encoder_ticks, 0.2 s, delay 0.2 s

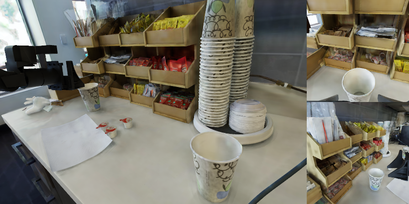R joints 21 95 67 17 0 0, 484 182 140, 92 35 -19, 36 -93 0, 74. Camera 206 -502 320, 67 63 -39, 66 -75 -10
2282,3129,2811,2237,2045,2048,74

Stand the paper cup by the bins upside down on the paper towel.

2280,3162,2739,2358,2044,2051,74
